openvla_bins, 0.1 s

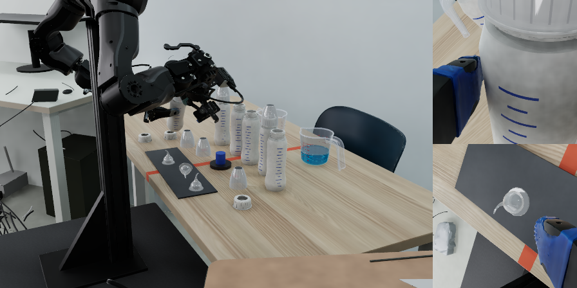R -56 -86 1214, -10 41 90, 59 76 -28, 49. L -116 -115 1395, 97 18 16, -6 81 -58, 47. Camera 508, 0 -94 -34

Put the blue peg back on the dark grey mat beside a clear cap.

140 141 132 115 130 98 133 131 121 144 100 124 116 78
